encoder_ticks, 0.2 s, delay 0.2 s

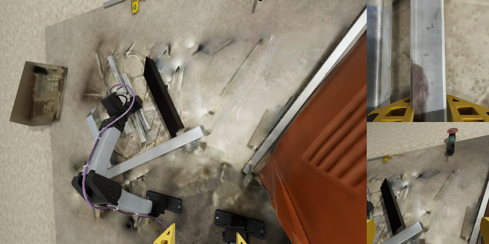R joints 16 68 111 -70 7 15, 267 -126 468, 89 12 -44, 4 -98 -18, 93. L joints 19 129 91 -20 -5 -9, 506 367 13, 46 26 -85, 48 -88 -1, 20. Camera 457 -170 696, -6 36 -93, 5 -93 -36
2229,2822,3312,1256,2130,2220,93,2263,3521,3082,1818,1986,1949,20

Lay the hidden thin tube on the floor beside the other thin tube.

2229,2822,3312,1256,2130,2220,93,2264,3541,3066,1869,1981,1950,35
